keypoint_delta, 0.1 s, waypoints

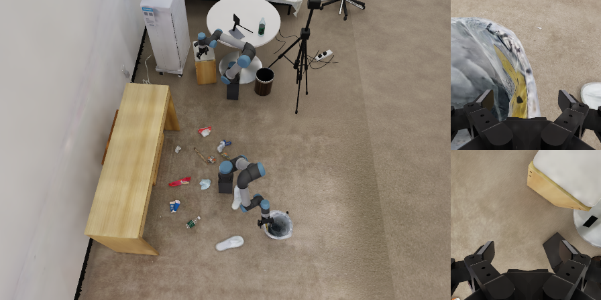R -241 2509 2381, -2 100 3, 72 0 69, 85. L 364 2854 666, 9 86 -49, -98 0 -19, 85. Camera 3136, 0 89 45, 100 0 0

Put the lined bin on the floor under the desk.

R500500500 L500507498501500502501500503
